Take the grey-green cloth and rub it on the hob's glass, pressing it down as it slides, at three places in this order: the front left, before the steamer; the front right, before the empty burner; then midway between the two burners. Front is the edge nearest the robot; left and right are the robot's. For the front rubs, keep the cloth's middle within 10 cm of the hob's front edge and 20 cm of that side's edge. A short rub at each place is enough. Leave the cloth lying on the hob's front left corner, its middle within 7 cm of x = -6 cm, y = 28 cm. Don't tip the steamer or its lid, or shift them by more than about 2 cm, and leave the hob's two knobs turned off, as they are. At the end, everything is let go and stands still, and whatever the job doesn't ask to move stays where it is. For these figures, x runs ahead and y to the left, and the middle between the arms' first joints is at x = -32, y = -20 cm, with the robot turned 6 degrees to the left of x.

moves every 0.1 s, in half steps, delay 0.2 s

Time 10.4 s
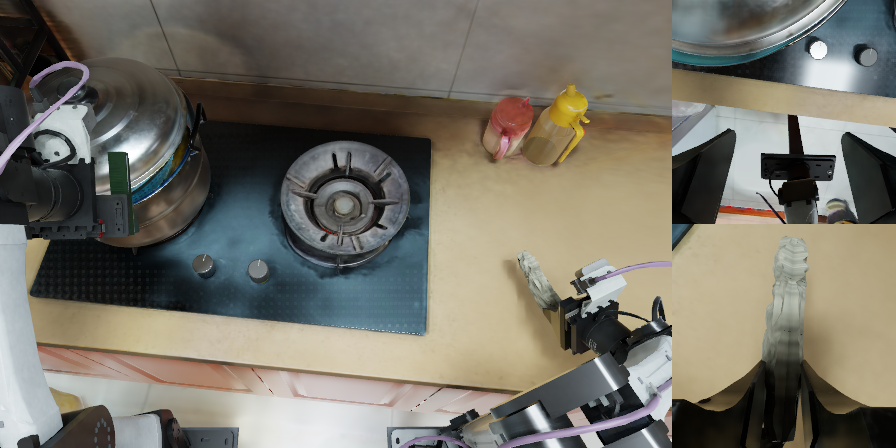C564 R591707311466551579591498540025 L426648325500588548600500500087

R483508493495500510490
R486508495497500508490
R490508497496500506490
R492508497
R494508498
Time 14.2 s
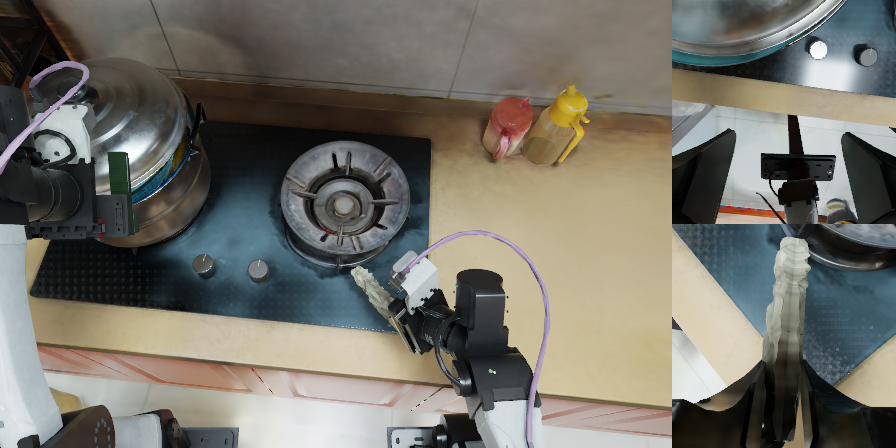C564 R521703307441558556571504570025 L426648325500588548600500500087

R448460560528514504490
R440456562530512504490
R418454558531506506490
R434448559531508510490
R433440565535510513490
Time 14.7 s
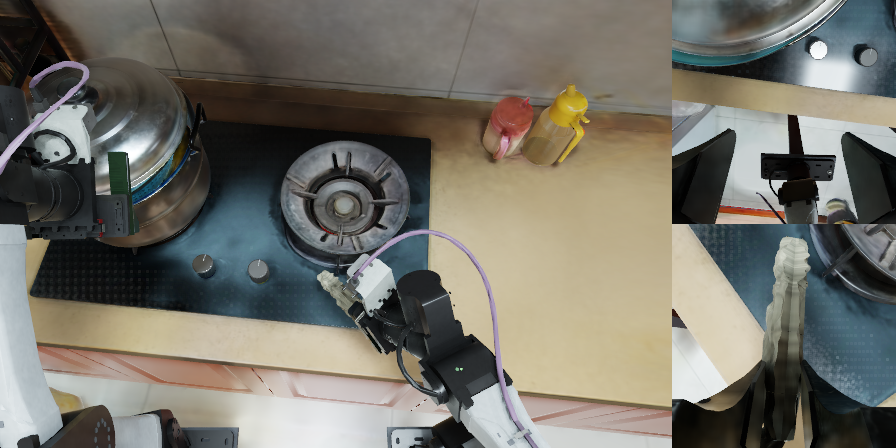C564 R507707306440562551566501575025 L426648325500588548600500500087

R421432568537508515490
R399432568537502517490
R413426567536504519490
R409420571538506523490
R401420571538506525490
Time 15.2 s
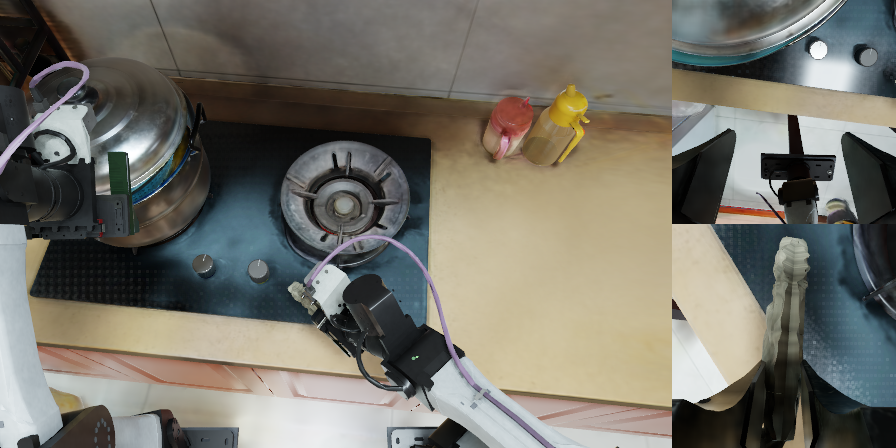C564 R496713306441566547561498579025 L426648325500588548600500500087

R385428567536502525490
R402428563532504526490
R400426563532504528490
R392424564532504528490
R376432561532500528490
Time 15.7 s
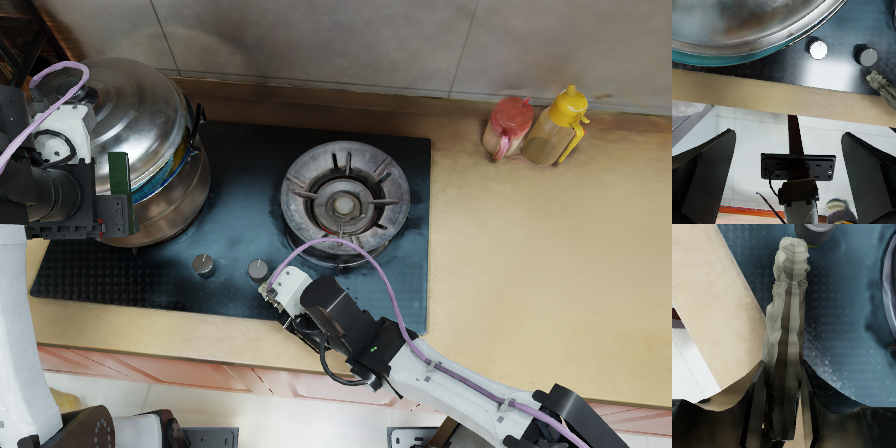C564 R484715309440565546558495582025 L426648325500588548600500500087

R396430556530502528490
R396430558530502528490
R388428558530502528490
R372434557530498528490
R391434552528500526490
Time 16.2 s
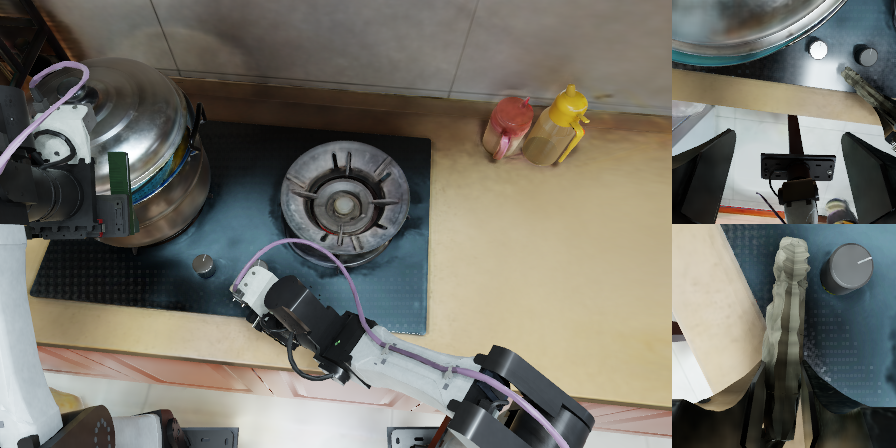C564 R469718311437564544553493585025 L426648325500588548600500500087

R393432552528500526490
R387432552530498526490
R373438551530494526490
R393438548530496524490
R395438548530496524490
